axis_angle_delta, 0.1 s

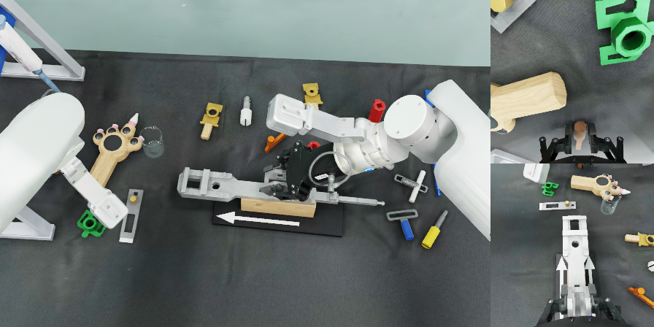R 539 33 108, 1 71 -70, 100 -3 -2, 27. L 576 408 21, 26 28 -92, -79 61 -4, 21. Camera 141 45 955, 45 4 -89, 8 -100 0

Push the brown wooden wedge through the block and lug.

right rotation: -0.89 -0.22 0.39 0.1; gripper: 1.3
left position: 0.0 0.0 0.0; gripper: 0.1
